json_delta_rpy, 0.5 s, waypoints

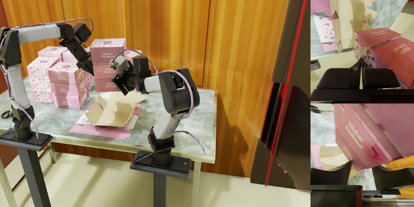R 256 -60 211, 54 82 -21, 78 -39 49, 65. L 260 75 227, 15 -53 -83, 35 -76 55, 0. Camera -822 -501 760, 84 23 -50, 26 -97 0

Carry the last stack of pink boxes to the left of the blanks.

{"right": {"position": {"x": -49.7, "y": 59.2, "z": 20.4}, "rotation": {"roll": 1.2, "pitch": -0.1, "yaw": 1.7}, "grip": 0.74}, "left": {"position": {"x": -51.0, "y": 55.6, "z": 16.0}, "rotation": {"roll": -2.9, "pitch": 0.0, "yaw": 0.5}}}
